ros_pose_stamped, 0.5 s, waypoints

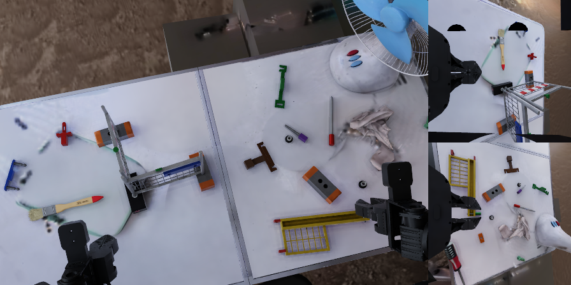R 235 -397 56, 37 -8 -93, -22 -98 0, 23. L 356 214 52, 45 -9 -89, -15 -99 2, 0. Camera 150 21 1112, 32 -11 -94, -33 -94 0
right_pose: {position: {x: 0.2351, y: -0.3971, z: 0.0557}, orientation: {x: 0.975, y: -0.109, z: 0.192, w: 0.019}}
right_gripper: {position: 0.0232}
left_pose: {position: {x: 0.3556, y: 0.2137, z: 0.0525}, orientation: {x: 0.969, y: -0.071, z: 0.234, w: 0.029}}
left_gripper: {position: 0.0000}

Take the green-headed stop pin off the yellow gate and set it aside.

right_pose: {position: {x: 0.2452, y: -0.4010, z: 0.0187}, orientation: {x: 0.976, y: -0.109, z: 0.187, w: 0.019}}
right_gripper: {position: 0.0242}
left_pose: {position: {x: 0.3557, y: 0.2137, z: 0.0525}, orientation: {x: 0.969, y: -0.071, z: 0.234, w: 0.030}}
